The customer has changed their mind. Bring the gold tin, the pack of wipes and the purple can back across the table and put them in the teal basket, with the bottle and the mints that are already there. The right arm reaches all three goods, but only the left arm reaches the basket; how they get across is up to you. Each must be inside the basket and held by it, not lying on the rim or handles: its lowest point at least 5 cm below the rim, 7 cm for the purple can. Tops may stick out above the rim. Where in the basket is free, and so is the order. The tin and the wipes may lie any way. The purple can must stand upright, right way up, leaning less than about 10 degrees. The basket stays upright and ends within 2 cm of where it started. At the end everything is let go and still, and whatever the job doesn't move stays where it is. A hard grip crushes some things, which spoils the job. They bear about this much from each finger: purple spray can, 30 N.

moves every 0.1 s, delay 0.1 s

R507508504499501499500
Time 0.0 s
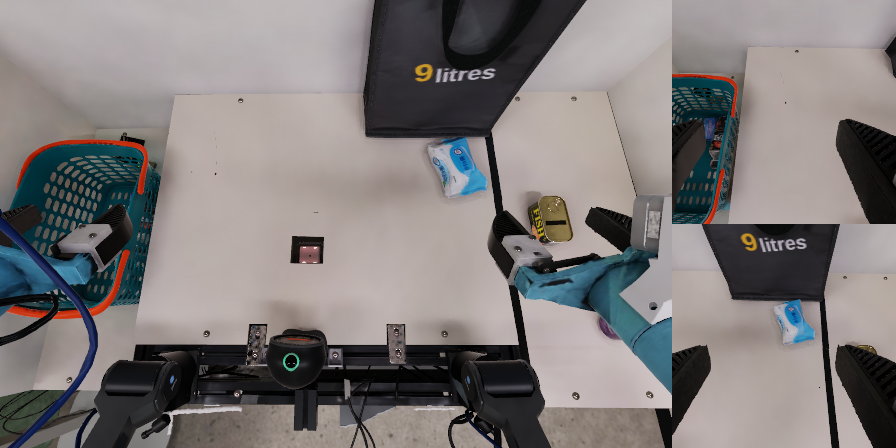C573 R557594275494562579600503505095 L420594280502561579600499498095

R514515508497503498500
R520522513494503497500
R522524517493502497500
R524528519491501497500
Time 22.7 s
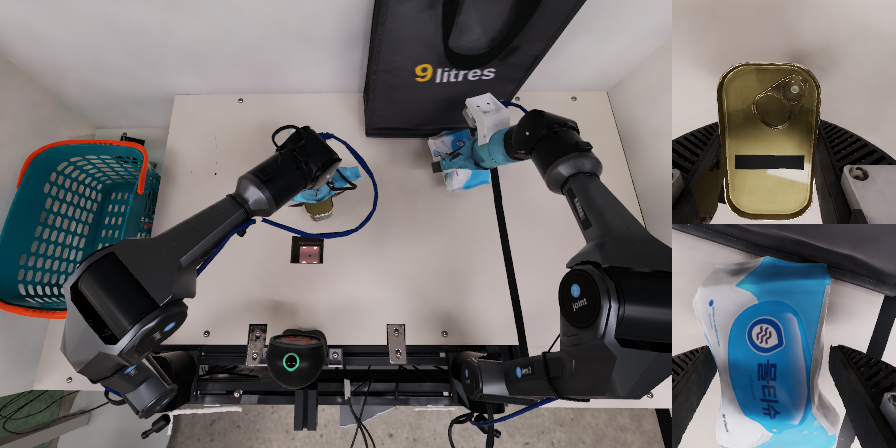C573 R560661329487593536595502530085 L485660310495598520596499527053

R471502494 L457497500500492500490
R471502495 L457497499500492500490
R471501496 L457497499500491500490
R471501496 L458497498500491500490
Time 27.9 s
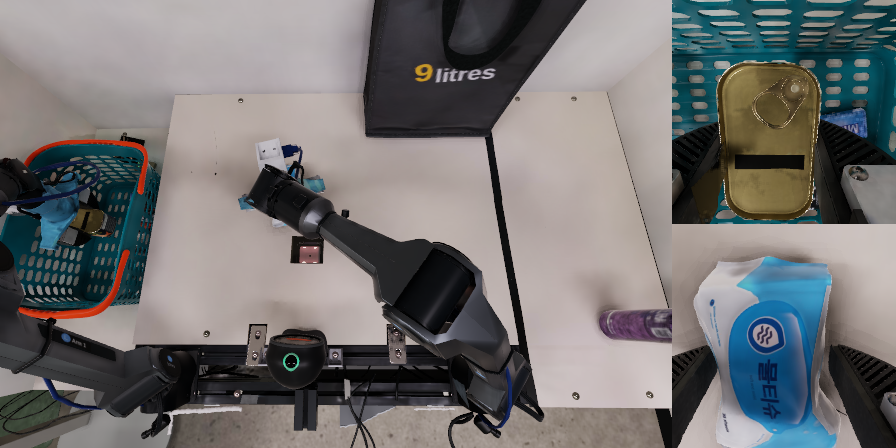C573 R468670312490593537597501525085 L350683302480598501508501600053

L501517497
L501517497
L501515497
L501512497
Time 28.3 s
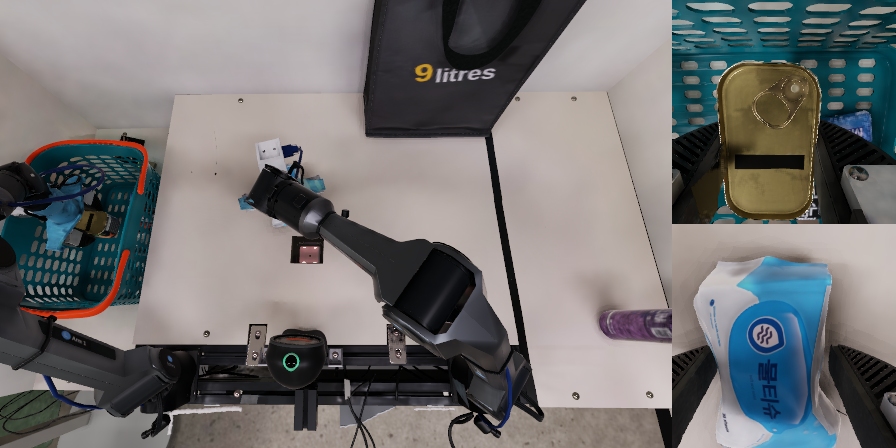C573 R468670312490593537597501525085 L350687302480598501508501600053

L501509497
L501508497
L501507496
L501507497
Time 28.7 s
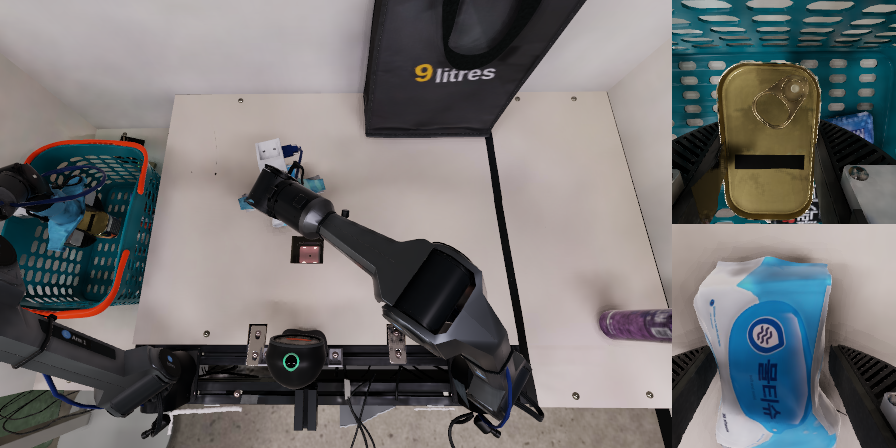C573 R468670312490593537597501525085 L350687302480598501508501600053

L501506497
L501504498
L501502499
hold
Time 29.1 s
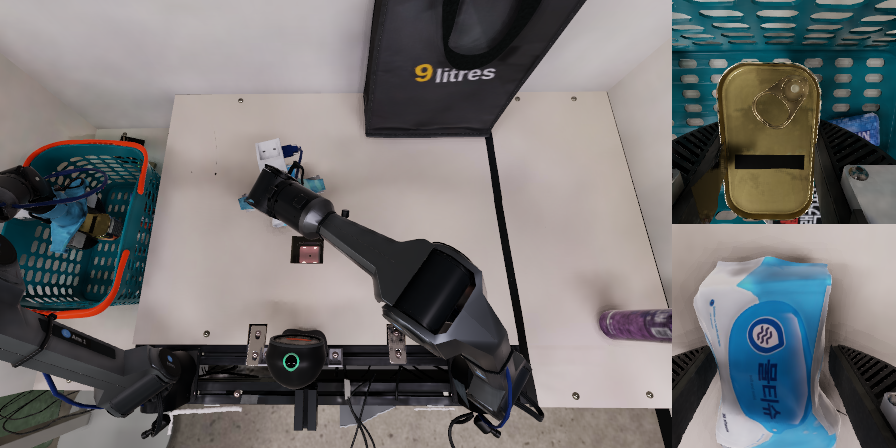C573 R468670312490593537597501525085 L350689301480598500507501600053

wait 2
L501510501
L502520502
L503528503
L504528503
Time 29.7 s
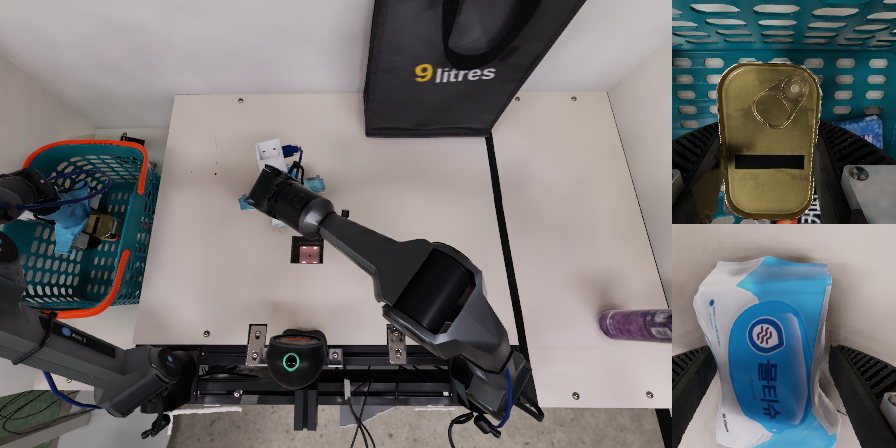C573 R468670312490593537597501525085 L350693301481598501506501600053

L503522503
L503516505
L503513507
L503511507
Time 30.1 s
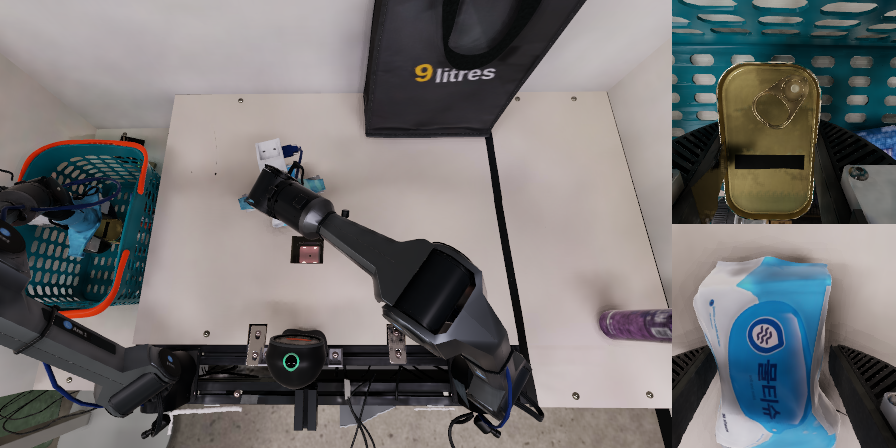C573 R468670312490593537597501525085 L351700301481598500505501600053

L503508506
L502505508
L501504510
L501504512
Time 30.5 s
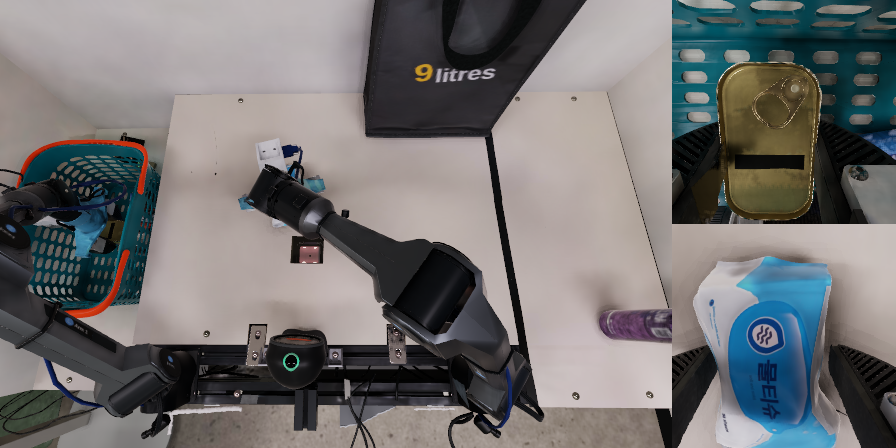C573 R468670312490593537597501525085 L351704301481598499505502600053

L501504513
L501502511
L501500509
L500498507
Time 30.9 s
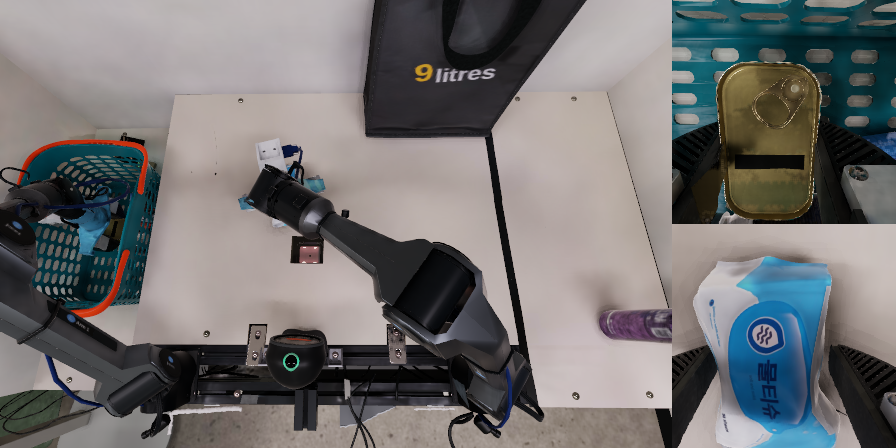C573 R468670312490593537597501525085 L352705303481598499505502600053

L500498506
L501498506
L501499505
L500499503
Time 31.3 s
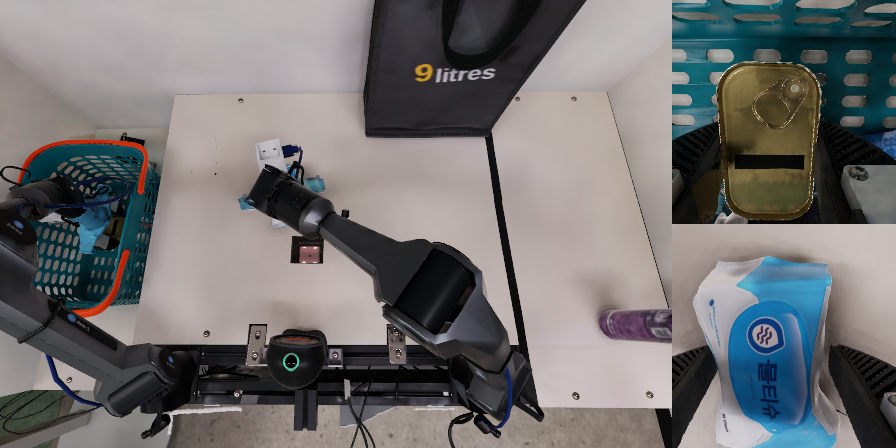C573 R468670312490593537597501525085 L352705304481598500506501600053

hold
hold
hold
hold
R500500500500500500514 L500500499500501500516
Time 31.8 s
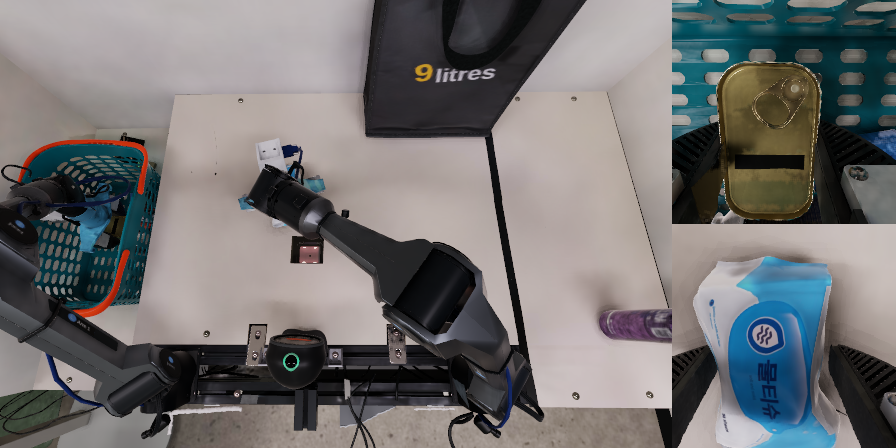C573 R468670312490593537597501525085 L352705305480598500506501600053

R500500500500500500511 L500500499500501500516
R500500500500500500508 L500500500500500500513
hold
hold
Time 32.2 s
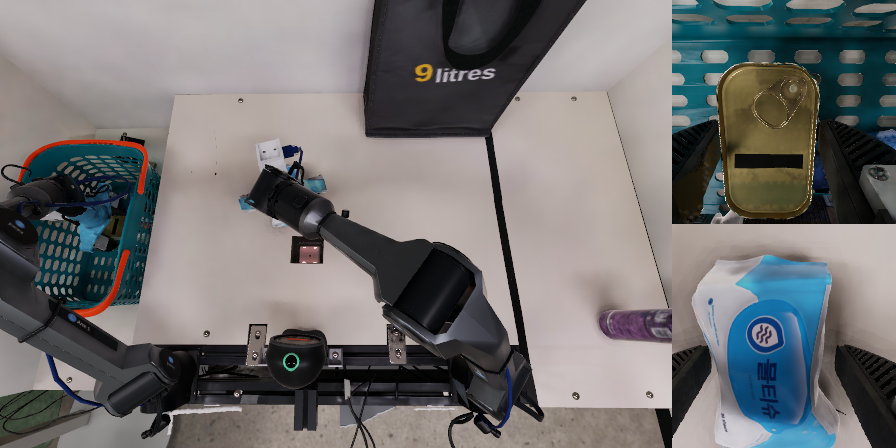C573 R468670312490593536597500525094 L351705305480598500506501600068

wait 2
R501488496 L501490498
R502477492 L501480498
R505462485 L502465497
R506453481 L503455495
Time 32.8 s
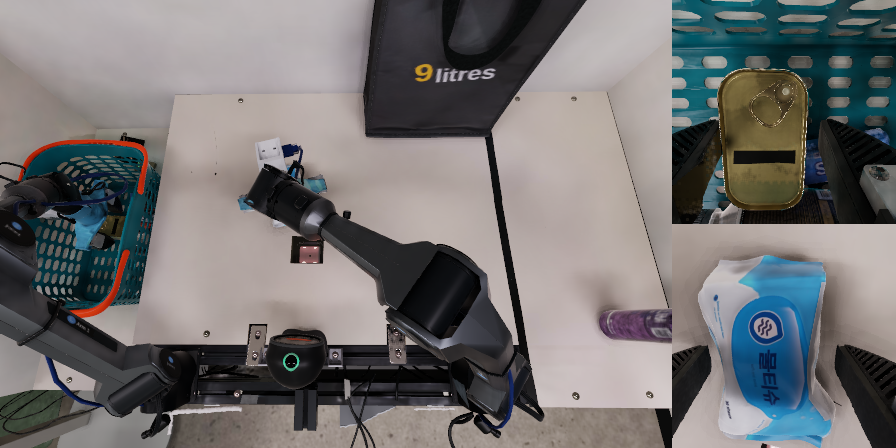C573 R469666310490593537597500525094 L351701306479598502507500600068

R512459482 L505452495
R517468484500499501500 L506453495
R519479487500498501500 L507460495
R524489489500497500500 L508462495499500497500
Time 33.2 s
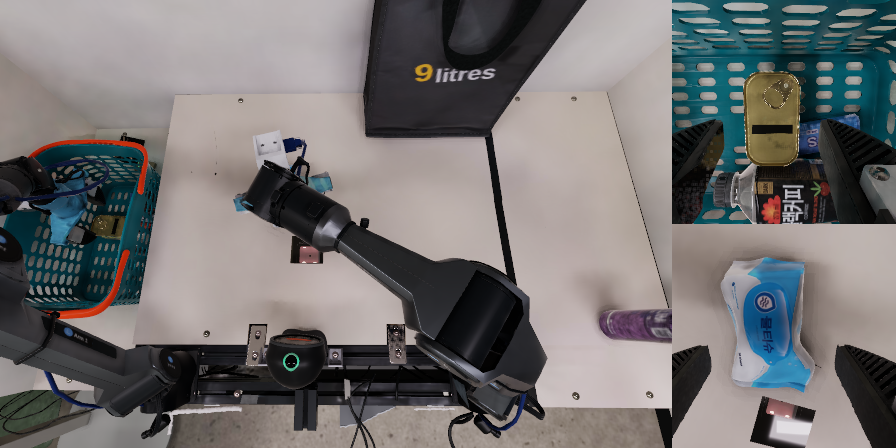C573 R473652305489592538597501526094 L350683305478597502507500600068

R527493491501497501500 L508461495499500497500
R525494495 L508463495
R525493496502498502500 L508461495
R525492496502498502500 L508459495
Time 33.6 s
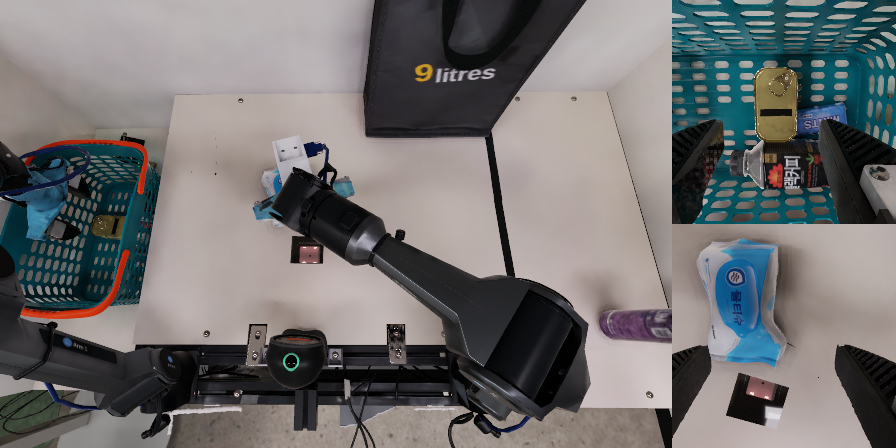C573 R482650301489592538596500528094 L351672305479598502508500600068

R523493496502498502500 L508463495
R527492496502498502500 L514464496500501498500
R531491495502498503500 L519464496500502498500
R523493497502498503500 L517475498
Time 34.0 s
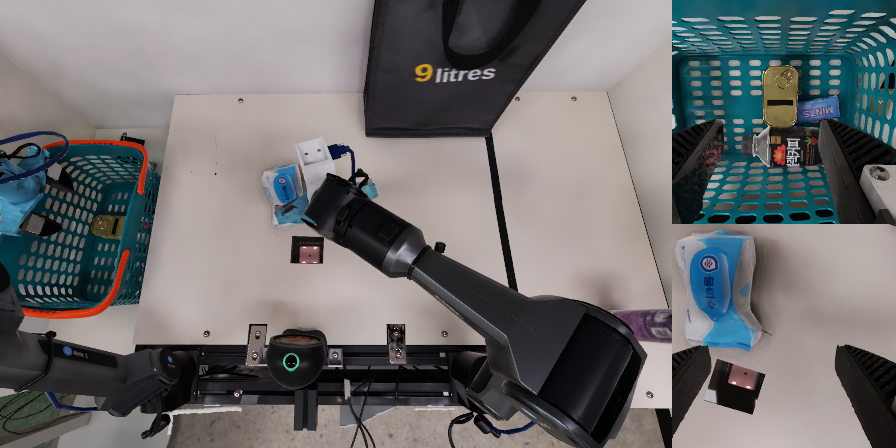C573 R491647299488591539596500529094 L353659303478598502508500600068

R524493496502498503500 L523479500501504499500
R527492495502498502500 L528483499501506500500
R534491493502499502500 L537488500501508499500
R537490492502499502500 L541493499499509498500
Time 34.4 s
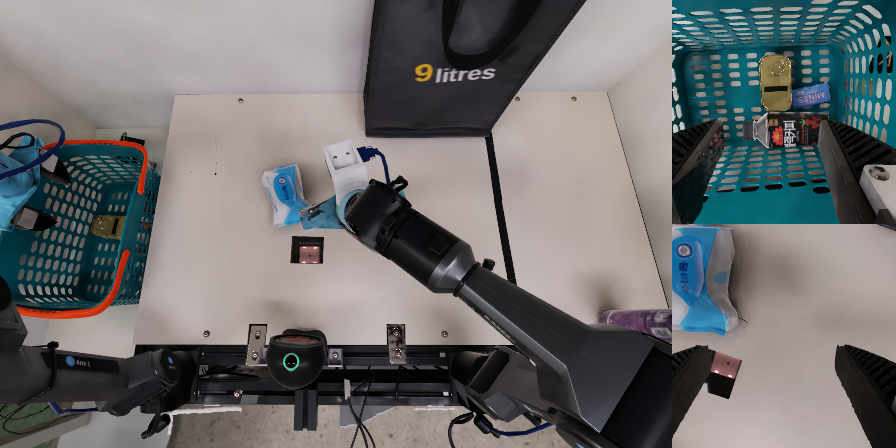C573 R501644297486590541595501530094 L359651304477597506513497599068

R537489492503500502493 L542500498498510498505
R537489492503500502493 L543503497497510497505
R537489493503500503494 L543505497497511497505
R537490493503501502500 L542505499497511498500
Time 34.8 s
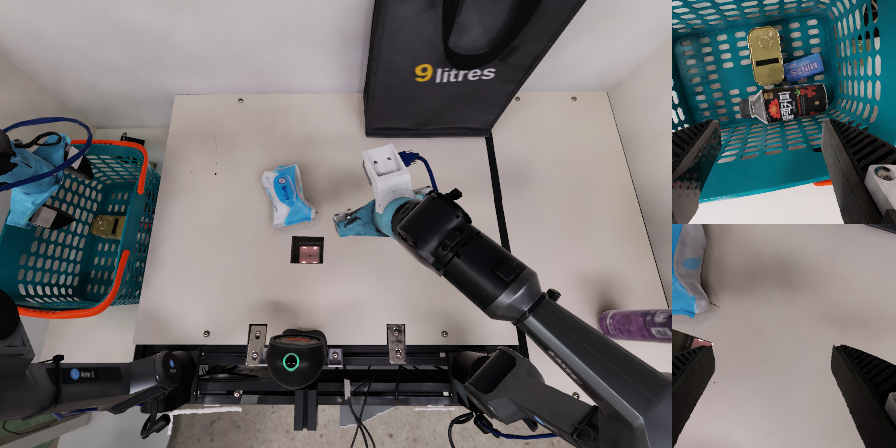C573 R515641294485589543595502530088 L371649305478597508524498597072

R537490492503502502500 L542505499497511498500
R537490491503503502500 L542505499498512498500
R538491489502504502500 L541505499499512499500
R538492488502505501500 L541505499499512499500
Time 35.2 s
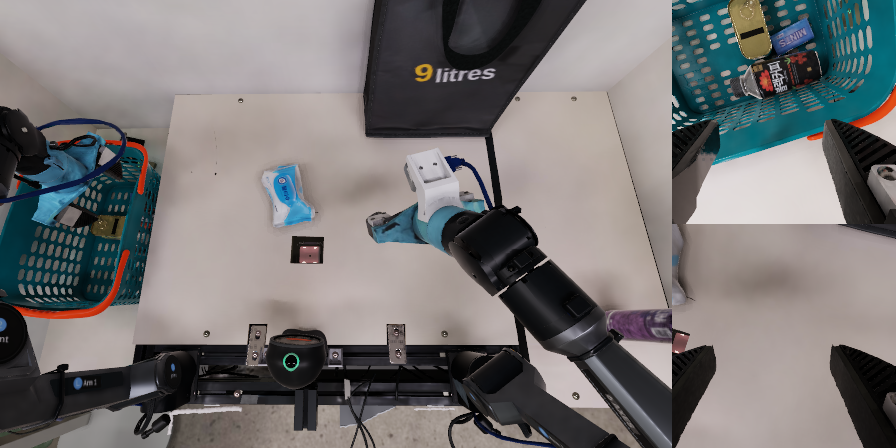C573 R529636291484587548596503526087 L386649306480598509539499592074

R538493487501506500500 L541505501500512499505
R538494486502507500500 L540505501500513499505
R538494485502508501500 L540504500500513499505
R538494484502509501500 L540504500500513500500
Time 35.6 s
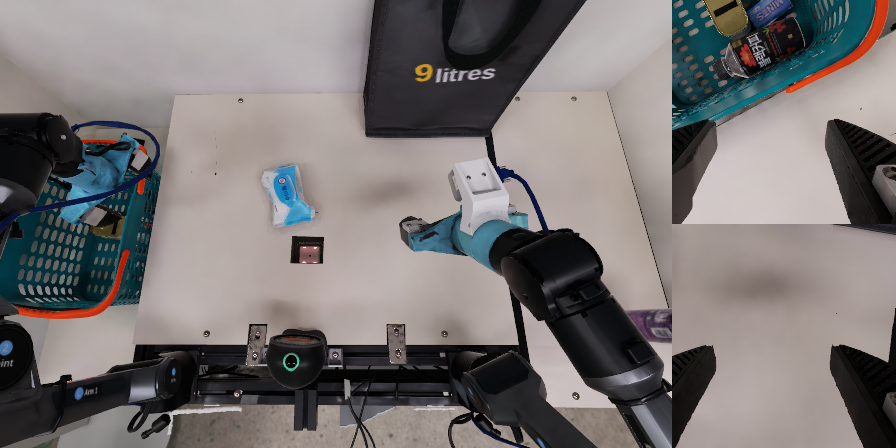C573 R542633287489585551598502518087 L399649307482598513552499585079

R537494483501511501500 L540504500500513500500
R537494482501512500500 L540505500500513500500
R536494482502514500500 L538505500500513500500
R537495482502515500500 L538504500500513500500
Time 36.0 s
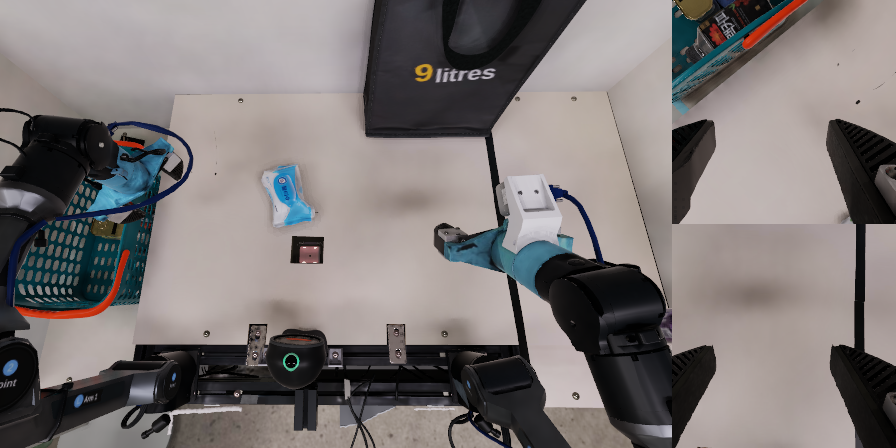C573 R553631282495584554600503506087 L410650308484597516564498577080

R536495481502516501500 L538504500500513500505
R536495481502517501500 L538504500500513500505
R535494480502518500500 L538504499500513500500
R535494481502519500500 L538504500499513500500
